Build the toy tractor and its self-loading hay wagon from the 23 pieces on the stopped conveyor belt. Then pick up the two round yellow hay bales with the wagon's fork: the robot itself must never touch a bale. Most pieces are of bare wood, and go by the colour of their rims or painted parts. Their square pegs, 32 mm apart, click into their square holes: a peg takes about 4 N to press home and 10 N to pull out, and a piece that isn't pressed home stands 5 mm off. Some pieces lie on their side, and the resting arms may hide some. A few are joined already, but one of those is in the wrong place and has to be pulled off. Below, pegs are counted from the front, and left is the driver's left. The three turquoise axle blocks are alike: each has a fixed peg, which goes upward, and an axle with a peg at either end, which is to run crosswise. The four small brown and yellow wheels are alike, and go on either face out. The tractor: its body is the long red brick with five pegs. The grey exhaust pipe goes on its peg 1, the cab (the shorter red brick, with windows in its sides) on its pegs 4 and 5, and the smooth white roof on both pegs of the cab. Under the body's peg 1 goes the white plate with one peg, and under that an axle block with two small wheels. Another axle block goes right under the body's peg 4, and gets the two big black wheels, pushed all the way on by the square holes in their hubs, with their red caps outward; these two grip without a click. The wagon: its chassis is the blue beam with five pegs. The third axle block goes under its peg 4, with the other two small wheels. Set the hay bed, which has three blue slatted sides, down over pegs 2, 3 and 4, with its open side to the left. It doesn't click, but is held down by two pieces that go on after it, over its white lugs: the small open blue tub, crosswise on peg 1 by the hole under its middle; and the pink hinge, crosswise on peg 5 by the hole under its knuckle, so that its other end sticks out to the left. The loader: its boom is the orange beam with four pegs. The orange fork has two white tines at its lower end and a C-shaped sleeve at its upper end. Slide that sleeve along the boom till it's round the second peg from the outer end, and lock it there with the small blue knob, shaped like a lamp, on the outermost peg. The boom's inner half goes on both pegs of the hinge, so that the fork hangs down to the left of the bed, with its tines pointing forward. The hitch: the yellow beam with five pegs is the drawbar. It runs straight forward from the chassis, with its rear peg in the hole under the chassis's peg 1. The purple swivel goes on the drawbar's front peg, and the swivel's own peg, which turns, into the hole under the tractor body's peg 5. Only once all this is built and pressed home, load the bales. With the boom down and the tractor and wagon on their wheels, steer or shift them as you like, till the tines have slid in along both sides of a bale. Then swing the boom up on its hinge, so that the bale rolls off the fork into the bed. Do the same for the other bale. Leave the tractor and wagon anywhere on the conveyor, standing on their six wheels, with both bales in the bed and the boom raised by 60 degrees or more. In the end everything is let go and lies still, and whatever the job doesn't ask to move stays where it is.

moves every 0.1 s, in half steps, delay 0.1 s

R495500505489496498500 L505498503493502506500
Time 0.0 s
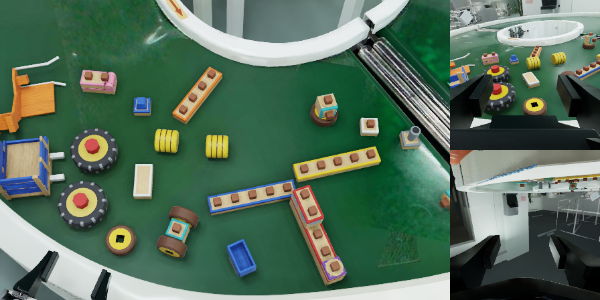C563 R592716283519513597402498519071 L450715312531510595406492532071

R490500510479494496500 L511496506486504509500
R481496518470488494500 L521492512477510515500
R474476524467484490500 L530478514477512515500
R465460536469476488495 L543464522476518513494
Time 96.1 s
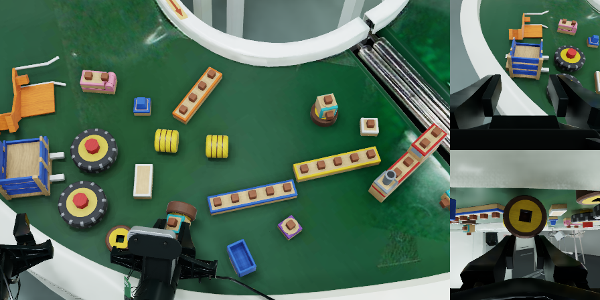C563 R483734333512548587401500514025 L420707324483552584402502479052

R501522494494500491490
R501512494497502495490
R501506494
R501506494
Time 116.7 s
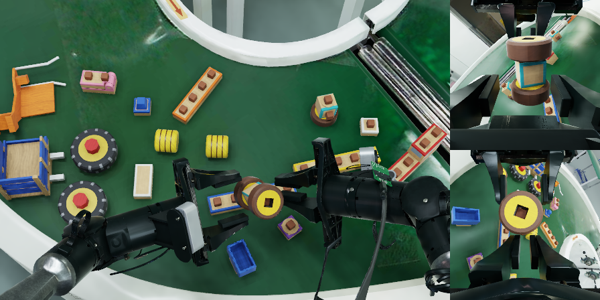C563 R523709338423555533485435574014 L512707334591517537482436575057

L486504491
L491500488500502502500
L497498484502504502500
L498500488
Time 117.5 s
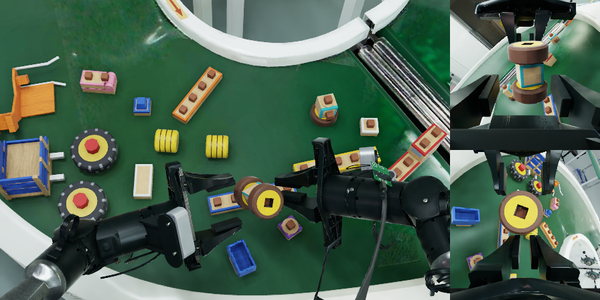C563 R523709338423555533485435574013 L510705332592517535483435574057

L498508500
L498508500
L498506500
L500506500
L500504500
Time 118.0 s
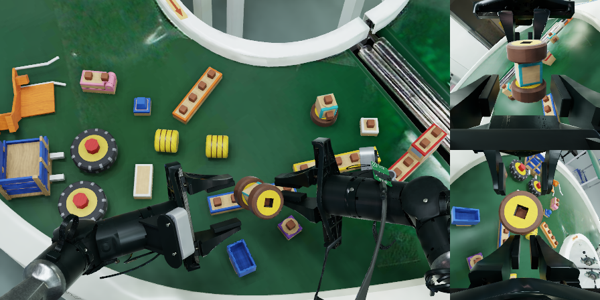C563 R523709338423555533485435574013 L509705331592517535484435574057

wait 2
R512484508502506510490 L493494526495488497500
R526468515502514520490 L486486550490476492500
R539454521506520527490 L475480575483462487500
R546448523506522529490 L468474592478454484500
R543452522506520527490 L457472599476450481500
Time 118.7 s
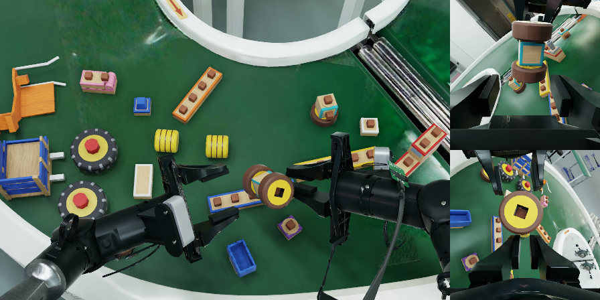C563 R527704341422547541499433574013 L507704338588516545472440575057

R539456519505518525490 L451474600473448479500
R524472509506510517490 L446478593469448478500
R511484504504504509490 L444480587466448474500
R500494498 L444484577466450472500
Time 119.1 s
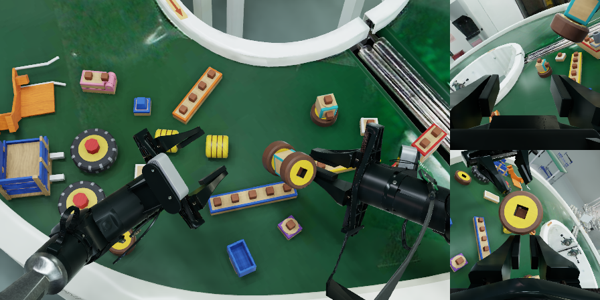C563 R534698345422536551516432572013 L499701354573516567444457571057

R495498495 L446488566466454472500
R494498493 L450494555465458470500
R494500493 L454496546465460468500
R494500493 L461500537463464469500
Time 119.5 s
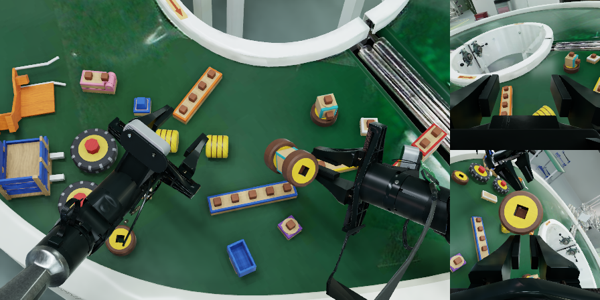C563 R535697345422535552517432571013 L488702365554522581420484558057

R495500495 L465502528463466467500
R495498495 L475504517463470467500
R495498495 L480506512464470466500
R495500495 L489508506464474465500
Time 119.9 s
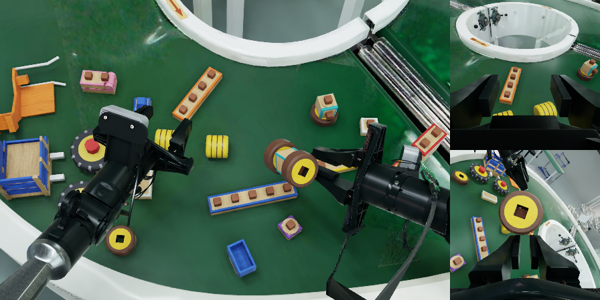C563 R534697345422535552516432571013 L481706369540534585408514537057

R497500496 L496508501464478465500
L507508493462482465500
L512508489462482465500
L521506483462484463500
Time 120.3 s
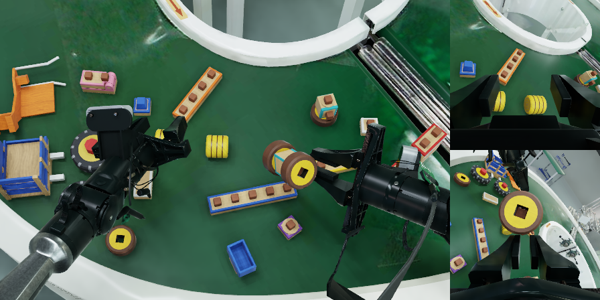C563 R534697345421535551516432571013 L479711369534547581410542514057

L528506478461488461500
L539500472461490461500
L546498468461494461500
L554492464461496459500
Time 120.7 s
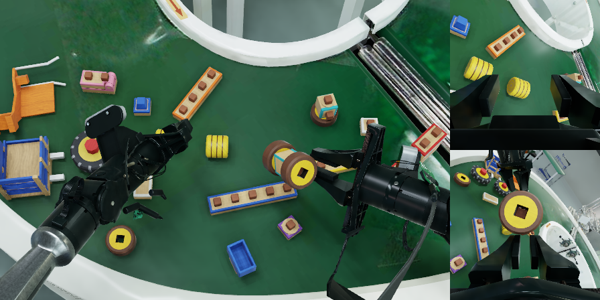C563 R534697345421535551516432571013 L483715365538557573424564489057

L559490459461498457500
L566482454460502455500
L571476451458504456500
L578466445458508454500
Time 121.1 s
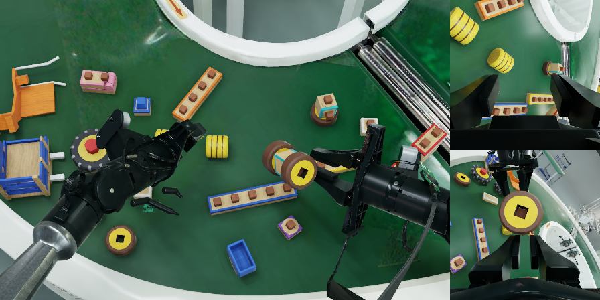C563 R534697345421535551516432571013 L491714360550561561445577468057

L584460440458510454500
L587450435459514451500
L588444431459516451500
L585434429461520451500
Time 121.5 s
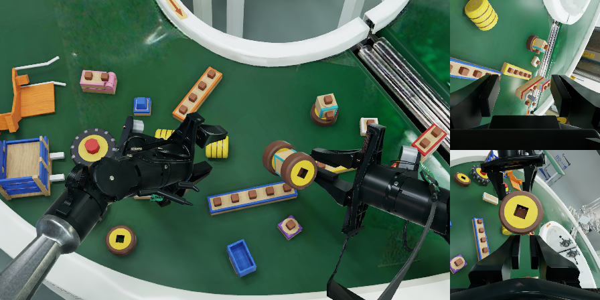C563 R534697345421535551516432571013 L502709355566557549468580449057

L583428426461522451500
L573428428466522456500
L567428429471524459500
L560430433476524464500
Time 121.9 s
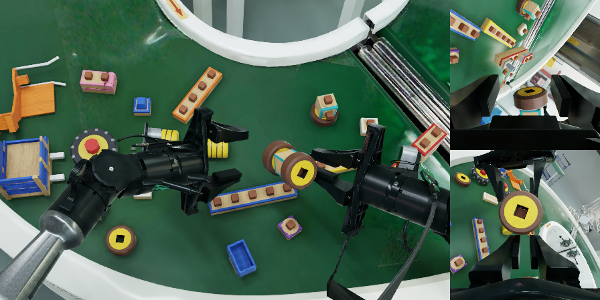C563 R534697345421535551516432571013 L512701349579547539488575435057

L555430431479526466500
L541446441485524475500
L530460449490522484500
L523470454496522491500
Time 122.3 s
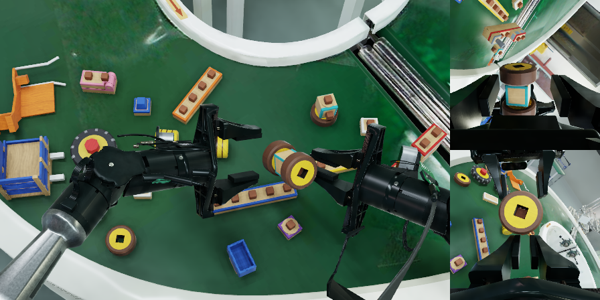C563 R534697345421535551516432571013 L517695346586539533497569428057

L521472455498522492500
L519474455498522492500
L519474455498520492500
L516478460499518494500
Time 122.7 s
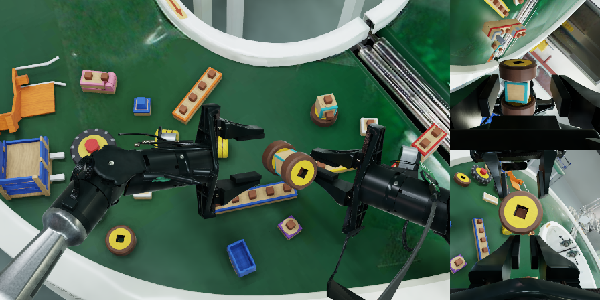C563 R534697345421535551516432571013 L518694345587538531496569427057

L514482467501514496500
L507486476501510496500
L503490485502506498500
L501494494
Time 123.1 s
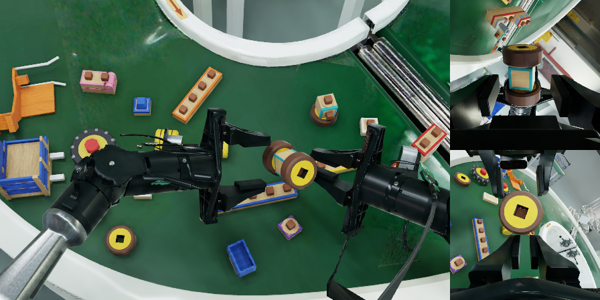C563 R534697345421535551516432571013 L520692341590536526493569428057

hold
hold
hold
L520506500500502498500
L541512500501504496500
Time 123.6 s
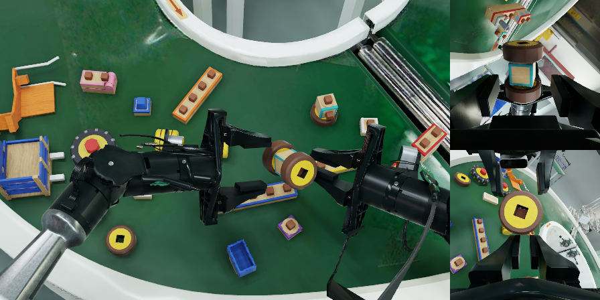C563 R534697345421535551516432571013 L520691340590536525493569428057

L550516504
L546522515
L529522523498494502500
L513522526498492502500
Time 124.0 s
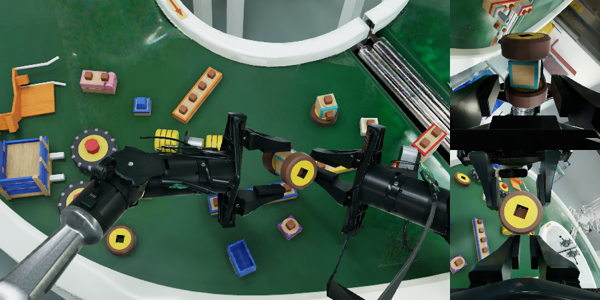C563 R534697345421535551516432571013 L528693340592534522492569428057

L504516520498494502500
L501512514
L500508510
L500506508
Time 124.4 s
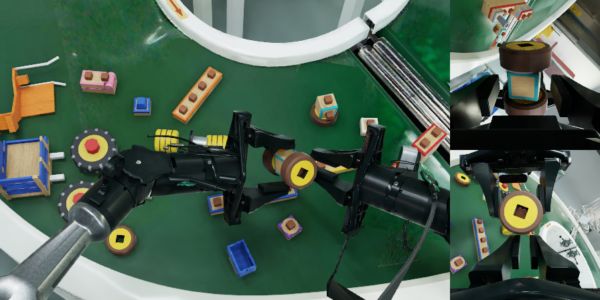C563 R534697345421535551516432571013 L529694341591534523492569428057

L500506508500496500460
L500506508500496500460
L499506506500498502460
L499506506498498502467
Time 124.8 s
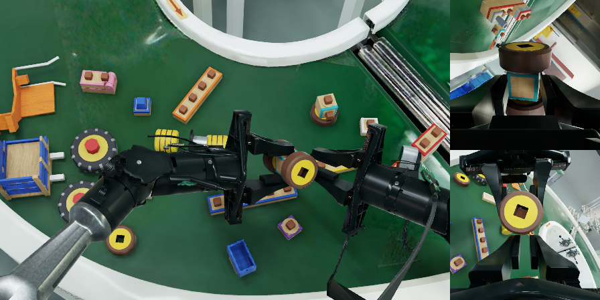C563 R534697345421535551516432571013 L529694342591534524493569428034

L499506504498498502467
L499506504498498502467
L497506505
L497504505
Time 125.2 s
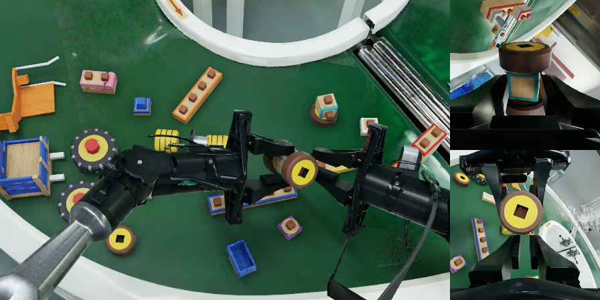C563 R534697345421535551516432571013 L529694342591534524493569428034

L499504504
L498504502
L498504502
L498504502
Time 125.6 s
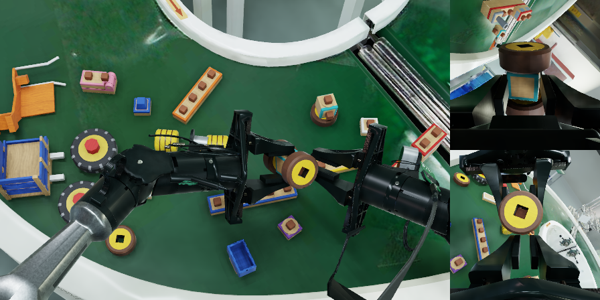C563 R534697345421535551517432571013 L529695342591535524493569428034

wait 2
R498498500500500500514
R498498500500500500509
R500498500500500500506
L501496494
L501496494
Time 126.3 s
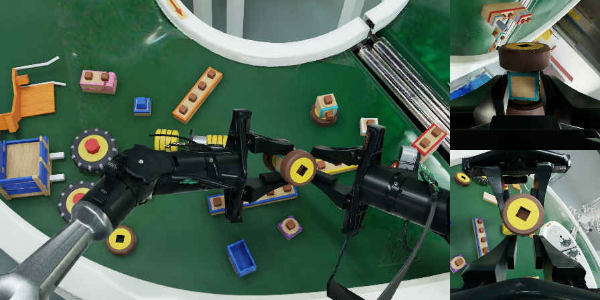C563 R534697345421535551516432571023 L529695343590535525494568427033

L501496496
R520490490 L501496496
R538484478 L501496496
R545488472503496493500 L499498494
R541498471505492485500 L499498494
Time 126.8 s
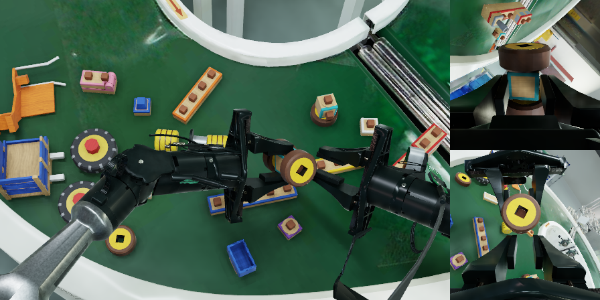C563 R537695343421534551515431571023 L529696343590535525494568427033

R530518479510488469500 L499496494502504498490
R524528487516484458500 L498492492504504497490
R526530497524480450500 L498492490504506497490
R529530500528476445500 L500490488502506498490
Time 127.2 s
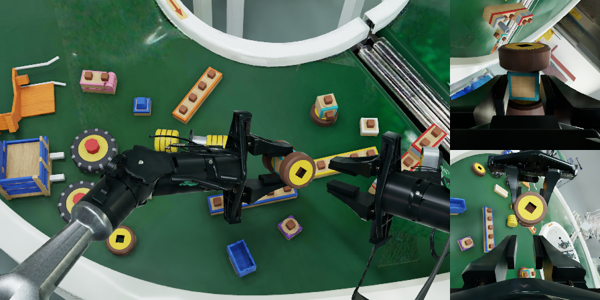C563 R541696339423544546498425566023 L529696343590536525492569428033

R531530504529474443500 L499486486501506496490
R535532509529474443500 L499486486501506496490
R540534514529474443500 L497486486503506495490
R543536520529474443500 L497484484503506495490
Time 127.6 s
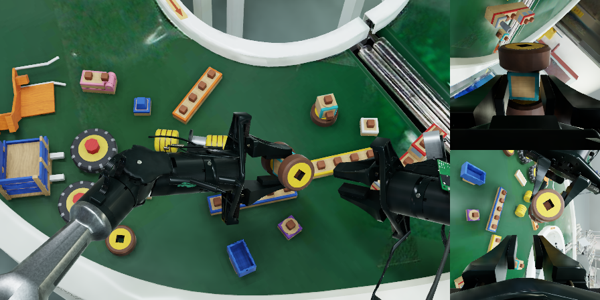C563 R544698337430558542464421549023 L528697342590536523490570429033

R546534525531474443506 L497482484503506495490
R547530529531474443506 L499480484503506495490
R550526533531472444507 L498480482503506493490
R550524535531472444500 L496482482503506493490
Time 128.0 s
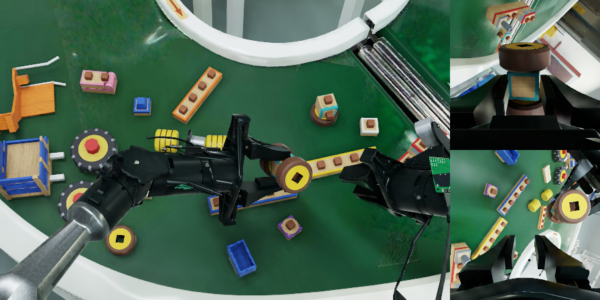C563 R549701338441571539434430527029 L528697341591536522489571431033

R551522539533470442505 L496482482503506495490
R553522540533470442500 L498480482503506495490
R554518544533468442505 L498480482503508493490
R554516546531468443500 L496482482503508495490
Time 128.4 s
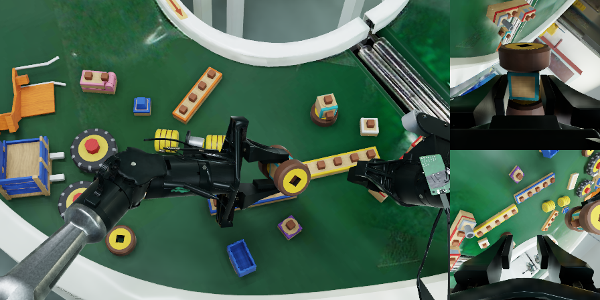C563 R555703340454579539414450500035 L527697340591535521488573432033

R555514548531466443505 L496482482503508495490
R555512550531466443500 L498480482503508493490
R556508552531466441505 L498482480503508495490
R556506554531464441500 L498482480503508495490
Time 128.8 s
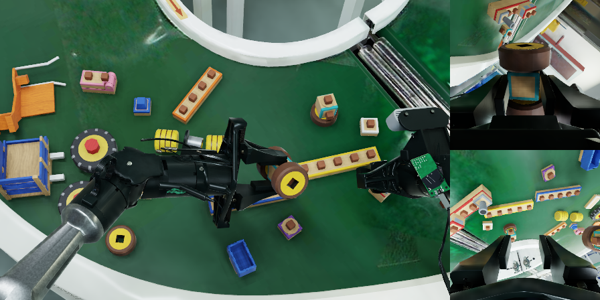C563 R561705343467585540407476473041 L526696339592535519486574434033

R554504556529464441505 L498482482503506493490
R555502558528464439500 L496482482503508493490
R555502558528462439505 L496482482503508493490
R555500560528462439500 L498480480503508493490
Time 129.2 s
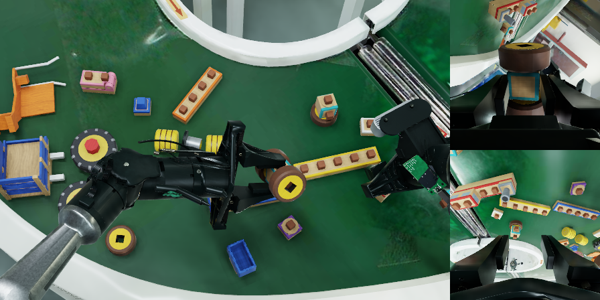C563 R566707348480588542414505449047 L525696338592534518484576436033

R554496564528460439505 L498480480501506494490
R551492569528460437500 L498482482501506494490
R549490570528460437505 L498482482501506494490
R549490570526458437500 L498484482503508493490
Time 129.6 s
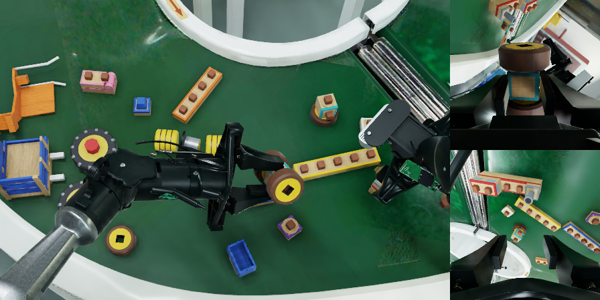C563 R570709352493590544436529429053 L525695337593534517483577438033

R547488570525458436500 L498482482503508493490
R545488570525456436500 L498482482503508493490
R543488571524456436500 L498480482501506494490
R541486571524456436500 L500482482501506494490
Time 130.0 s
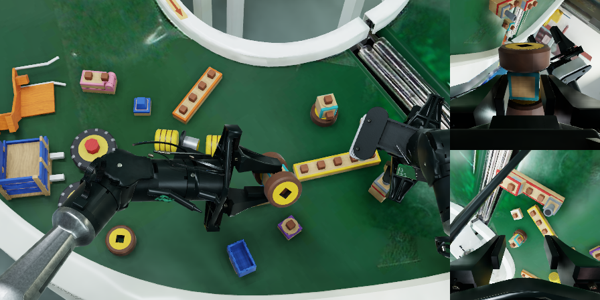C563 R574712358505588547467546417055 L524695336593533515482578441033

R537486572521454434500 L500482482501506494490
R533484573521454434500 L498484482501508494490
R529484572519452435500 L498484482501508494490
R527484572519452435500 L498484482501508494490
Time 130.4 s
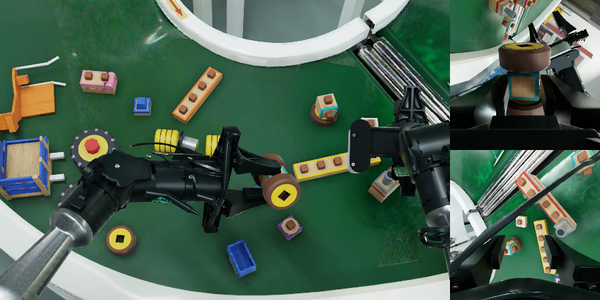C563 R576715364515585550503550413055 L523695335593533514481579442033

R524482567520454439500 L500484482501506494490
R519480563519458443500 L501486484501506494490
R518476556519466453500 L501486485499506494490
R516476548517472462500 L501486485498504492490
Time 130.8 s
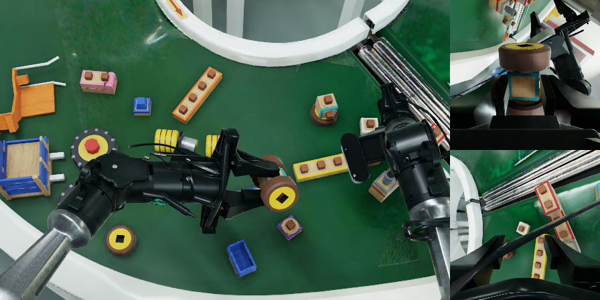C563 R577718369522581554535546418055 L523694334594532513480580443033

R517472541519482472500 L501484487498504492490
R517468535518488478500 L501486487498504492490
R517464533519490482500 L502486491499504494490
R517464531519492484500 L503492493
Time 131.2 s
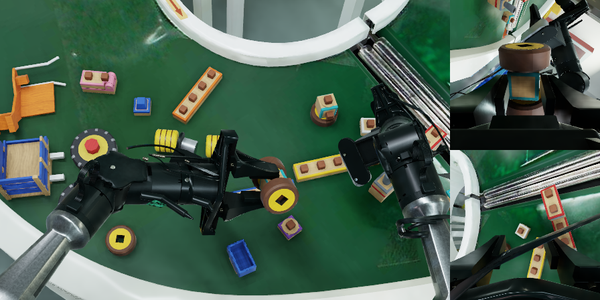C563 R577720371524580555543542420055 L523693333594531512481580444033

R517462531519492484500 L502496498
R517462531519492484500
R516466527518494486500
R513472522514494489500
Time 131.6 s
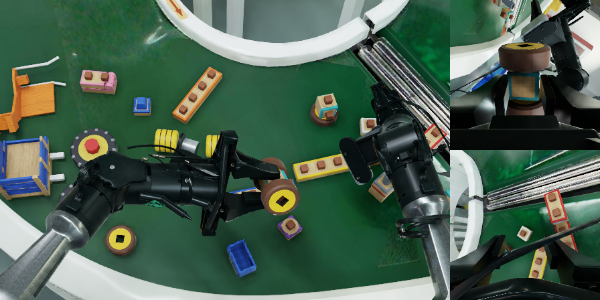C563 R577718372525577558546543423055 L523693332595530511481580444033

R509480514511496494500
R506488507505498497500
R506492501
R504492499
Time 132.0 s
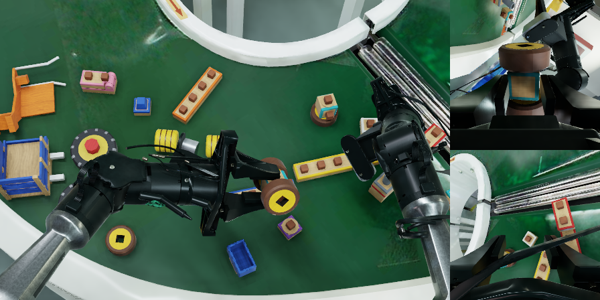C563 R578717375526574562550545426055 L523693332595529511481580443033

R504494499
hold
hold
hold
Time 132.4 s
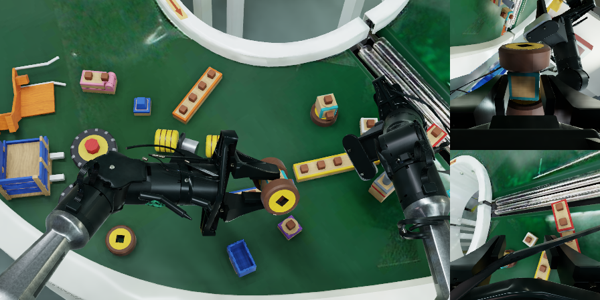C563 R579716375527573563550545426055 L523693332595529511481580443033

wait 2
R499504504499496494500 L500498500
R498508509500490488500 L500498498
R495514515497482476500
R490522519494474469500 L497498496
R482536524492466459500 L497498495502502500490
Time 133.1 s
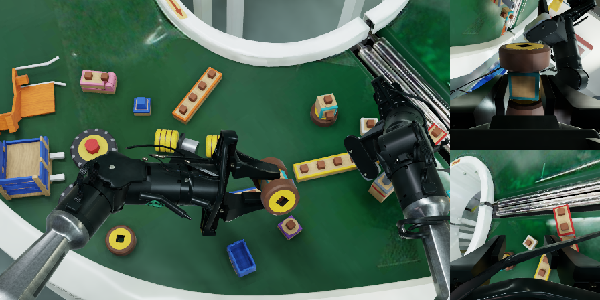C563 R579715376528571565556542429055 L523693332595529511481580443032

R477546527490460453500 L497498495
R477548527488460453500 L496498493502502500490
R478546523489462457500 L496498493504502499490
R479542519490466461500 L496500493
